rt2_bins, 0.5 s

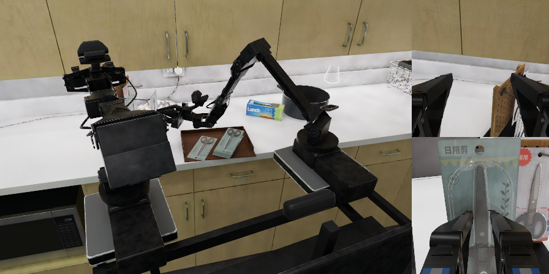R 467 93 206, 55 83 11, 83 -56 2, 19. L 294 311 466, 100 7 5, 7 -100 -1, 65. Camera -591 313 747, 79 -32 -53, -37 -93 0

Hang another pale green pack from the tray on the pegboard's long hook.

0 129 128 128 128 128 128 206 128 128 128 128 128 128 0
